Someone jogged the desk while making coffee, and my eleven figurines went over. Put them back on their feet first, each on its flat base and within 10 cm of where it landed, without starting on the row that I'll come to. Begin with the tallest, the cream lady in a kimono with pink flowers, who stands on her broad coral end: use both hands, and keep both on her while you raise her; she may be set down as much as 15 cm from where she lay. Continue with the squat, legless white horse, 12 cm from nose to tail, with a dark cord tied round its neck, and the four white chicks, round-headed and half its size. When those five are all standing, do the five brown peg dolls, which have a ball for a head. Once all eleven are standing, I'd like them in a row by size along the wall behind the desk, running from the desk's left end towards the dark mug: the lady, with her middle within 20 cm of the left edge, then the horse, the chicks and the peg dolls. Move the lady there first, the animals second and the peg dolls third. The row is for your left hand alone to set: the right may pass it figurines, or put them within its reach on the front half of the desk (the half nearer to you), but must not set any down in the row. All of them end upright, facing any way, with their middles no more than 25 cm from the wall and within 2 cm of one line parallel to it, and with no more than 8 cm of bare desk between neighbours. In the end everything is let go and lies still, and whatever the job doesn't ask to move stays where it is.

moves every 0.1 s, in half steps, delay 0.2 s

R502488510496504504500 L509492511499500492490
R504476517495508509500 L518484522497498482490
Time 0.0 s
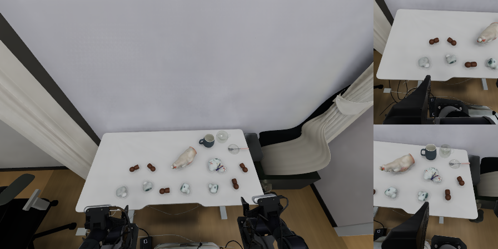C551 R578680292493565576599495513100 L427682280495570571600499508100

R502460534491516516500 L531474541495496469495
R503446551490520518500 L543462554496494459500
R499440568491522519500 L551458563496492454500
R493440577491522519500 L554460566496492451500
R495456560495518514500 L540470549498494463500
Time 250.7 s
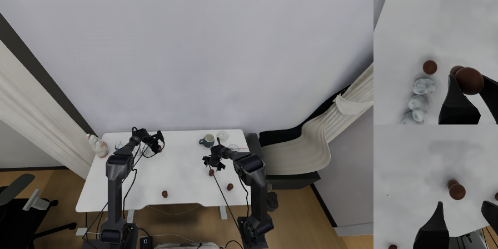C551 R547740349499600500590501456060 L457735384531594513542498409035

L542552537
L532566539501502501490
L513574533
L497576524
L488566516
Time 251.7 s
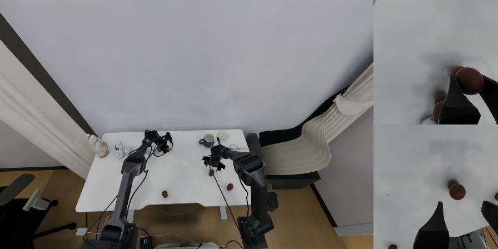C551 R547740349499600500590501456060 L465755394531594512539499408035

L492508506503498500519
L493506507503498500519
L495508506501498499517
L495508506
L495508506
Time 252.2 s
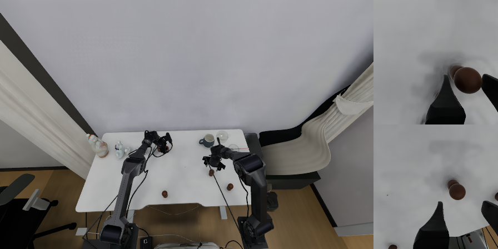C551 R547740349499600500590501456060 L464756394531594512539499408052

L495506503
L499504501
L497484500
L493470496
L487444491
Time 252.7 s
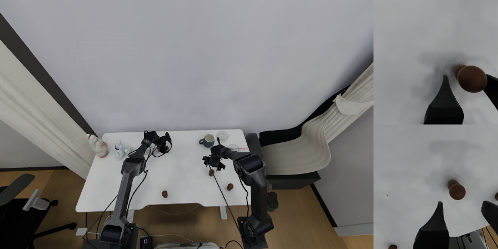C551 R547740349499600500590501456060 L463756395531594513539500408053

L481420488
L481416488
L482422487
L489452485
L496476483
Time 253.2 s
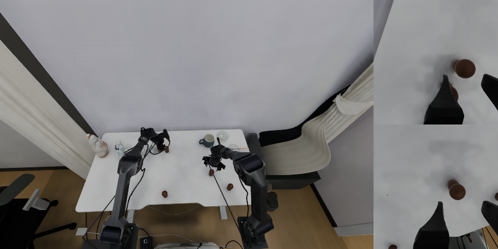C551 R547740349499600500590501456060 L460742396531594516541502409053

L498492485
L499498486
L501496487
L499496489
L499496492
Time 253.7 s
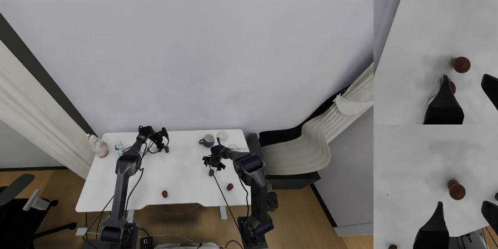C551 R547740349499600500590501456060 L459741394531594515540501408053

L500496494
hold
hold
hold
hold
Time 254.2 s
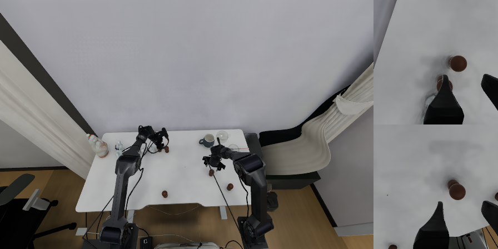C551 R547740349499600500590501456060 L459740394531594514540500408053

L500502484498496509509
L500502470497492516509
L500500449499484528505
L507496434502482537500
L511494427509484538500
L511492427514488536500
